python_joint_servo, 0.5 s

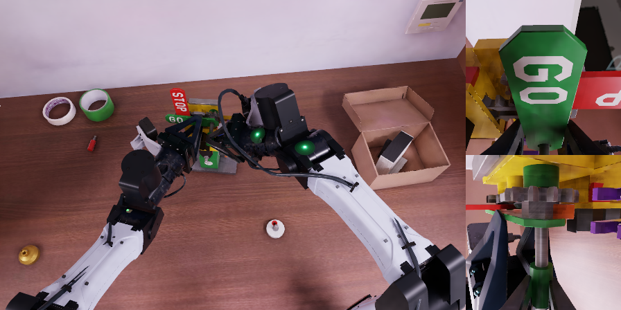R joints 24 91 81 -28 -33 60, 369 20 289, 38 77 -50, -11 -50 -86, 13. L joints -22 84 45 36 13 -88, 414 51 286, 83 -56 -3, 1 -4 100, 28. Camera -1 1 919, 47 -3 -88, -9 -100 -2
right.servo_j([0.416, 1.582, 1.421, -0.486, -0.579, 1.050])
right.gripper.move(0.013)
left.servo_j([-0.381, 1.460, 0.792, 0.628, 0.225, -1.532])
left.gripper.move(0.028)

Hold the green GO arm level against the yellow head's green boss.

right.servo_j([0.404, 1.612, 1.454, -0.494, -0.591, 1.041])
right.gripper.move(0.000)
left.servo_j([-0.384, 1.461, 0.790, 0.632, 0.221, -1.532])
left.gripper.move(0.000)
